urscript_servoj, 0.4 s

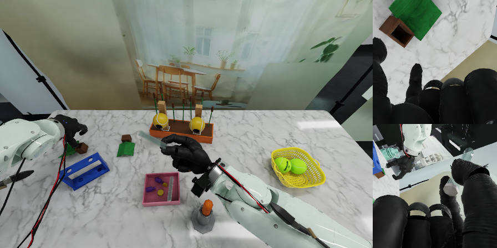R joints -69 -51 29 -97 59 -16 1, 402 53 279, 4 73 68, -76 -42 50, 10, tips 12 -131 195, 5 -152 185, -10 -130 105, 7 -131 92, 23 -123 99. L joints 43 -35 -22 -66 53 3 -18, 559 455 88, -4 21 -98, 99 17 -1, 50, tips -38 113 208, -40 180 193, -21 130 100, -12 126 85, 11 123 92. Camera 170 -11 611, 68 0 -74, 0 -100 0
servoj([-1.2029, -0.8955, 0.5108, -1.7006, 1.0246, -0.2828, 0.0095]) # right
rq_move(229) # right
set_thumb([0.012, -0.131, 0.195]) # right
set_index([0.005, -0.152, 0.185]) # right
set_middle([-0.010, -0.130, 0.105]) # right
set_ring([0.007, -0.131, 0.092]) # right
set_little([0.023, -0.123, 0.099]) # right
servoj([0.7456, -0.6055, -0.3896, -1.1466, 0.9222, 0.0473, -0.3229]) # left
rq_move(118) # left
set_thumb([-0.038, 0.113, 0.208]) # left
set_index([-0.040, 0.180, 0.193]) # left
set_middle([-0.021, 0.130, 0.100]) # left
set_ring([-0.012, 0.126, 0.085]) # left
set_little([0.011, 0.123, 0.092]) # left

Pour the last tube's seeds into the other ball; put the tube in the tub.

servoj([-1.0884, -0.9253, 0.4577, -1.5179, 0.8514, -0.3292, 0.1853]) # right
rq_move(255) # right
set_thumb([0.011, -0.131, 0.195]) # right
rq_move(110) # left
set_thumb([-0.037, 0.113, 0.208]) # left
